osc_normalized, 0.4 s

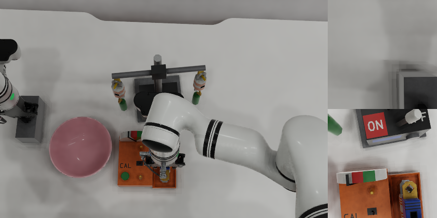R 282 -6 90, 0 -1 -100, 2 -100 0, 37. L 390 331 83, 0 0 -100, 2 -100 0, 9. Camera 103 -10 1057, 31 1 -95, 3 -100 0

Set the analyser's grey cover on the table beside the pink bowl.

[-0.006, 0.002, -0.001, 0.002, 0.005, -0.003, -0.27, -0.002, -0.005, -0.049, -0.001, -0.003, -0.002, 1.00]
